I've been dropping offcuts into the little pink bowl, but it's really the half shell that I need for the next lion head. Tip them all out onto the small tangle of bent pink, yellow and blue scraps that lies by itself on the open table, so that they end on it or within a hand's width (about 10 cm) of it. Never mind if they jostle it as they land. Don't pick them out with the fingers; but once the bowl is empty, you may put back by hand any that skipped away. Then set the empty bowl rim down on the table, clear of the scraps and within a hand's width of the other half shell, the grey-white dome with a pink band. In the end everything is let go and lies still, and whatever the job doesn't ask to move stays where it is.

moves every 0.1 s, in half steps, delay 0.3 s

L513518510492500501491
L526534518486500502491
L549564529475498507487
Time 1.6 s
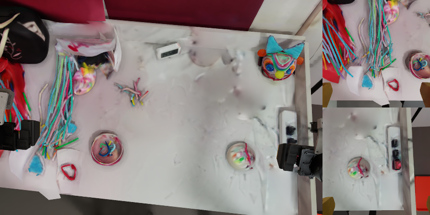C573 R586693277505590544599500488094 L409690297505588548599500489094

L562582534468494510491
L574596534467490518487
L579600530468488526490
L584600519475488533486
L585598513483488538491
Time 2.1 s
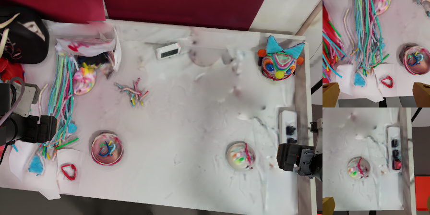C573 R586693277505590544599500488094 L420702300505594533599501483076

L585594501490490543487
L585592495498492546490
L585590485506496549486
L583586479514498550491
L576580472522502547487
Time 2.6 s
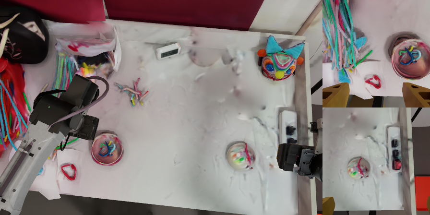C573 R586693277505590544599500488094 L442724301484598513596519477054

L573576469529506544491
L558562471531506538495
L550550474532506532500
L534534484529504522500
L525524491528504516500
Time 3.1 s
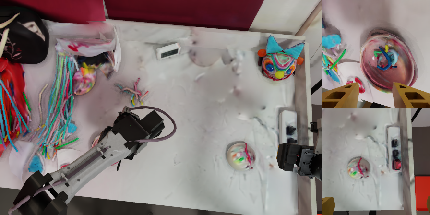C573 R586693277505590544599500488094 L462743291456588519582548469035

L512510504521502511500
L503504508515500506500
L500500512512498504500
L498500512510498503500
L501500510508500503500
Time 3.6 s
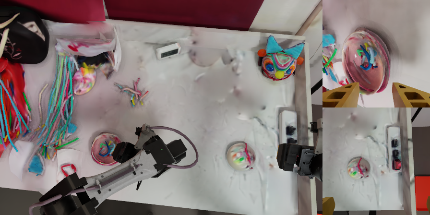C573 R586693277505590544599500488094 L469750286447579531574561471034

L501500510508500503500
L501500508506500503500
L501500506
L503498504
L504498503
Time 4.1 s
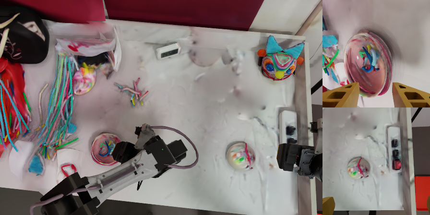C573 R586693277505590544599500488094 L468750287446577533573563474034

L504498501
L504498501
L504498501
L504498501
L504498501
L504498501
L504498501
L502512498499500496500
L501526494499498494500
L488540496
L472552496494498503500
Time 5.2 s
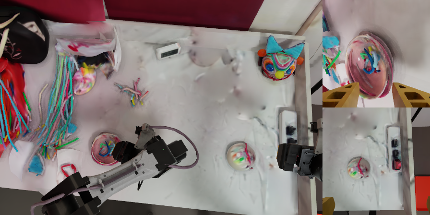C573 R586693277505590544599500488094 L468750288445576534573564475034

L462552499491498507500
L458548500491500507500
L455538502491500509494
L458530500491500509494
L466518500493500507488
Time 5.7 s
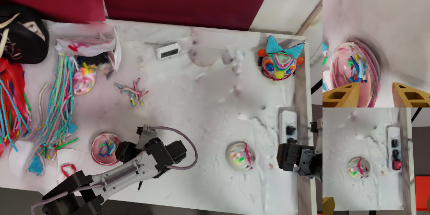C573 R586693277505590544599500488094 L470757289449578537576560477034

L470514496493500507491
L474510495493500507490
L476508495493500505494
L476508495493500505500
L476508495495500505500
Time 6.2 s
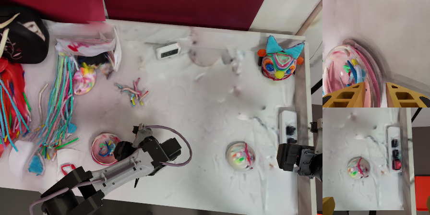C573 R586693277505590544599500488094 L467760290449578535576561476019

L482504496495500505500
L492500497
L496500499500500500495
L498500500500500500495
hold
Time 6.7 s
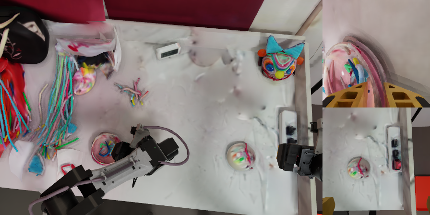C573 R586693277505590544599500488094 L464761290447578534574562475015

hold
hold
hold
L502498500500500498495
L502498500500500498495
L500498500500500498495
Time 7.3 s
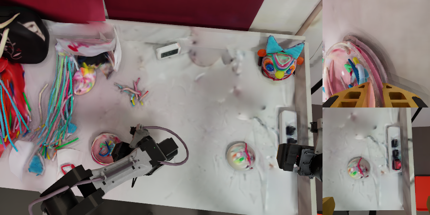C573 R586693277505590544599500488094 L464762290446577533574562474010

L500498500500500498495
L500498500500500500495
L502496500500500498504
L502496500
L502496500
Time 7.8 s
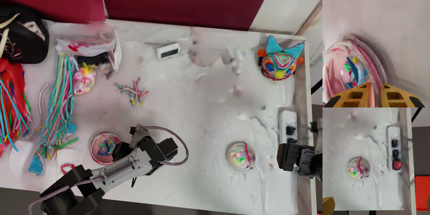C573 R586693277505590544599500488094 L463762290446577533574562474007

L502496500
L502496500
L502496500
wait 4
L503480506504498499500
L504458513507498495500
L521440541520494483500
L535428571532490472500
L546428597543486463500
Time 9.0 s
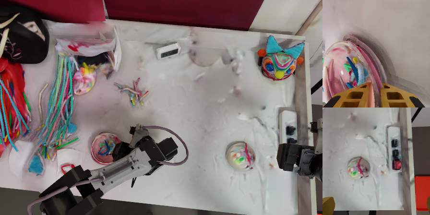C573 R586693277505590544599500488094 L463761290447578533575562475007

L546434607550484460500
L542438608552480460500
L538440608552478460500
L538440612552478460500
L536438612552476458500
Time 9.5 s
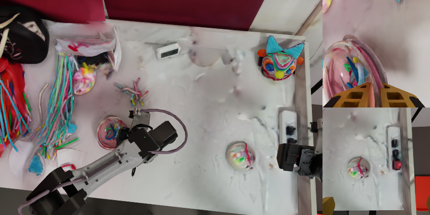C573 R586693277505590544599500488094 L470751304462580546588546492007

L534440609550474458500
L532448607548474458500
L531456605548472456500
L527472602546472454500
L522488592545470451500
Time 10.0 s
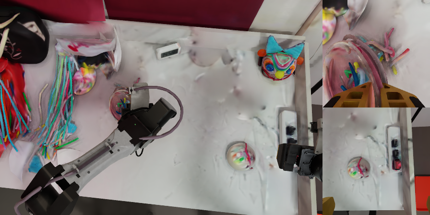C573 R586693277505590544599500488094 L478743324478573565598518513007

L515498583543468449500
L503504557543466445500
L491514537544466441500
L471534502535468446500
L460544481529470451500
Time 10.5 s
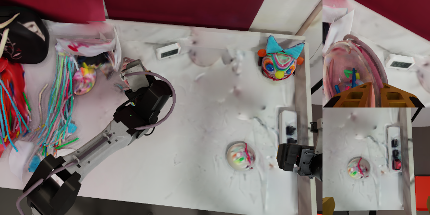C573 R586693277505590544599500488094 L486729346492546588589464527007

L458544470524474455500
L462524469526476455500
L468514468528478453500
L470512466528478453500
L474516464528480453500
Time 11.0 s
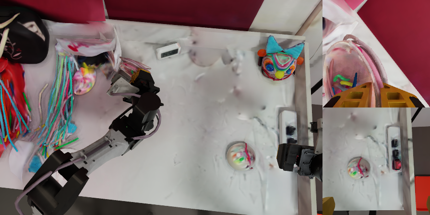C573 R586693277505590544599500488094 L481729347490522597562425524007

L481528461526482453500
L487544460524484457500
L489562462519484460500
L492570469514486468500
L495566473512490473500
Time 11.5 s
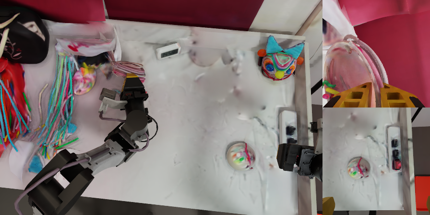C573 R586693277505590544599500488094 L474724341482500598526404505007

L500556482504494486500
L506550489
L509542491494500503500
L513538494494502503500
L513538494494502503500
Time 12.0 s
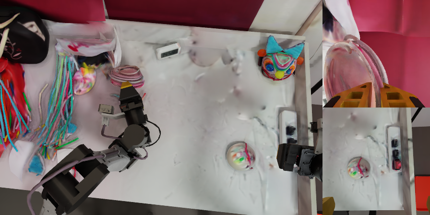C573 R586693277505590544599500488094 L471728337473491596504400492007

L513538494494502503500
L511534495496502503500
L506522499
L502510500
hold
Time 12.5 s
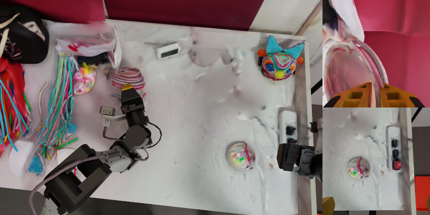C573 R586693277505590544599500488094 L472731336472493596503400494007

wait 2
L520496499500510500500
L541492495500518500500
L576490490500532502500
L603486487502546500500
L624482480502556498500
L636478476502562498500
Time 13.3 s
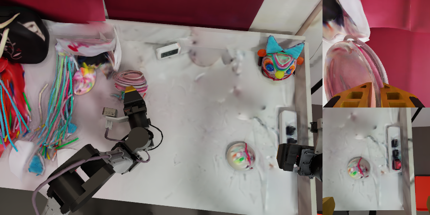C573 R586693277505590544599500488094 L475734335476494597505400495007

L641476468503564496500
L644472462503566492500
L641476454503564492500
L640480446501564492500
L635490437499564494500
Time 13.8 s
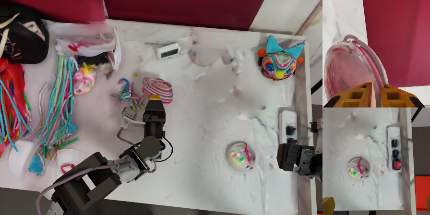C573 R586693277505590544599500488094 L494736330505497600507400497007

L632502431497564494500
L622516429497560496500
L612524428497558496500
L588534443497546496500
L566538456499536494500
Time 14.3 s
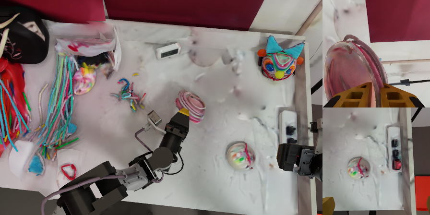C573 R586693277505590544599500488094 L520737316545499589503400498007

L543528477501522494500
L530522490501514494500
L523510495501510496500
L517508494500508500500
L515508494500508502500
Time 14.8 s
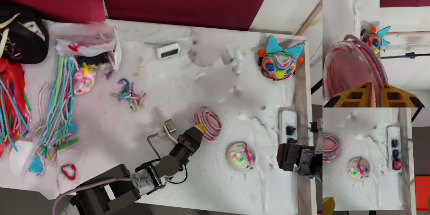C573 R586693277505590544599500488094 L532747307563501577502400500007

L515508494500508502500
L515508494500508502500
L515508494500508502500
L513506496500506502500
L510506497
L506506497
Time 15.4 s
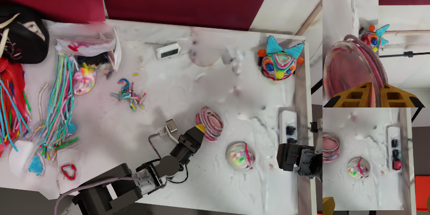C573 R586693277505590544599500488094 L533747307564499577499400499007

L502506498
L500506498
L500506498
L500506498
L500506498
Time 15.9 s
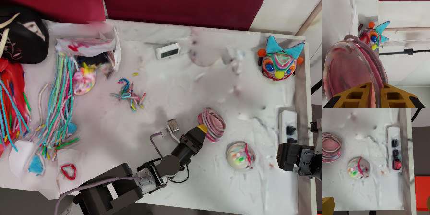C573 R586693277505590544599500488094 L534747307566499575499400499007

L500506498
L500506500
L500504500
L498504500
L498504500
L492510497491500511514
L487514494481500520508
L479504493475500519508
L478452499479496505500
L480450501477496505512
L481446506477494503510
L483452510477494505517
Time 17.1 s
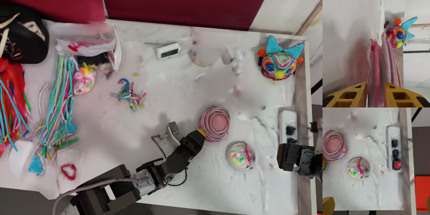C573 R586693277505590544599500488094 L533759304566522572519403513017

L486456514479492507513
L490464517479494509520
L491470521477494509515
L489476521486494502514
L487484519495494495508
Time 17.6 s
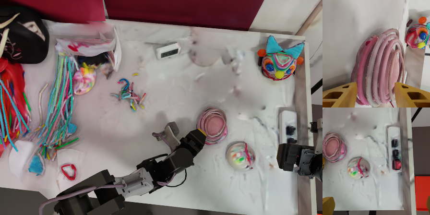C573 R586693277505590544599500488094 L531759302560546565535411531042

L477488507492494501500
L468494498485494508500
L460492485473494519500
L454492478469492524500
L457460476478492513500
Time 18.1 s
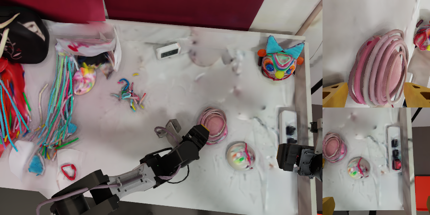C573 R586693277505590544599500488094 L531758302556556560540418540059

L462426479492492499500
L466388483501492490535
L473352488508492485535
L484332496511494481516
L490336503513492479500
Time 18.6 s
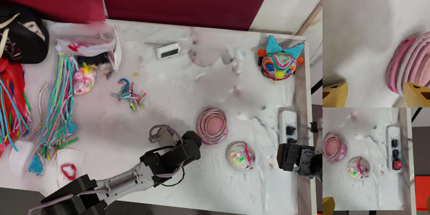C573 R586693277505590544599500488094 L521761294542578547555437555069

L500350512513492479500
L506356515515492478500
L510378517515492476500
L508396519515492478500
L505412521513490479500
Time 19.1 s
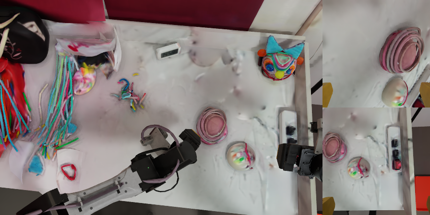C573 R586693277505590544599500488094 L516745289540580545557440556093

L505416523513490479500
L507416523515492480500
L505416523515492480500
L503424521514492482500
L502444518510492487500
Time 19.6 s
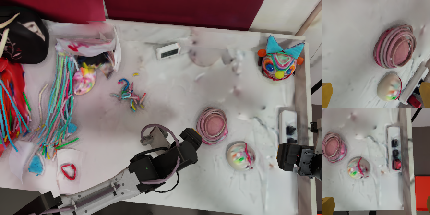C573 R586693277505590544599500488094 L517741289541579545556439556093

L498474514507494495500
L497500508
L496508503
L496508501
L496510497
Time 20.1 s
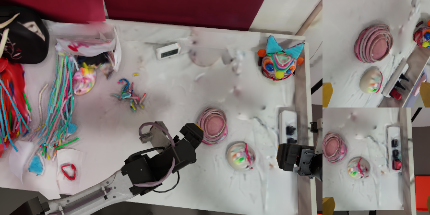C573 R586693277505590544599500488094 L518730291547572551549431553093

L498510498
L498510498
L496510497
L498510498
L496510497
L496510497
L496510497
L498508498
L498504498
L500504500
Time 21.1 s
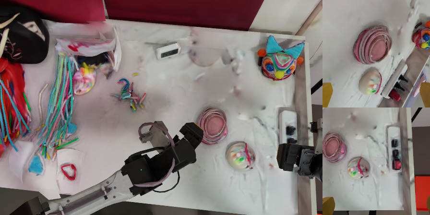C573 R586693277505590544599500488094 L518730292546572552548430553093

hold
hold
hold
hold
hold
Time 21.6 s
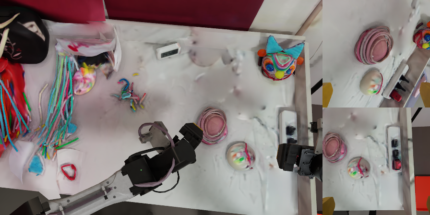C573 R586693277505590544599500488094 L518730291546572552549431553093

hold
hold
hold
hold
hold
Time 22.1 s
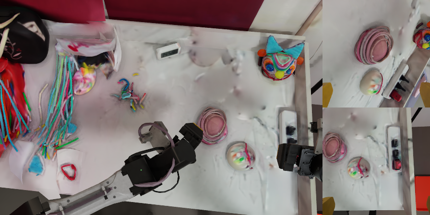C573 R586693277505590544599500488094 L518730291546572552549431553093

done
